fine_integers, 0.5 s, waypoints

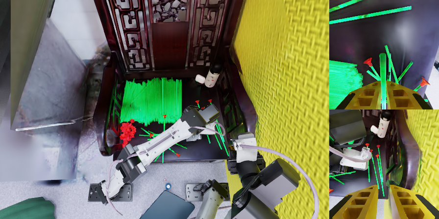R 163 -280 326, 77 -9 -64, 9 -97 24, 14. L 268 -158 121, 11 -9 -99, -99 -7 -10, 4. Camera 75 -45 906, 36 1 -93, -1 -100 -2
16316,-27958,32641,26727,2714,12378,1386,26773,-15811,12076,-22807,21362,-2160,416

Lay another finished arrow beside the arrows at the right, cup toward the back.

16314,-27956,32649,26716,2742,12396,1287,24280,-21451,10545,-14069,27508,-2874,0
